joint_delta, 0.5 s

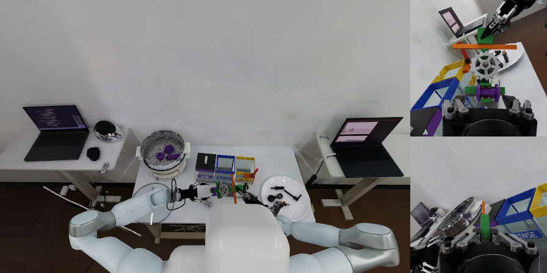R joints 22 17 -103 120 109 34 -10, 452 -130 261, 76 63 -17, 40 -66 -64, 14. L joints -1 -29 68 -99 -31 -17 16, 463 31 203, 31 -87 -38, -88 -12 -45, 71. Camera -68 36 1339, 64 1 -77, 1 -100 -1

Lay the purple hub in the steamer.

R500500500500500500500486 L518442502529511514468460
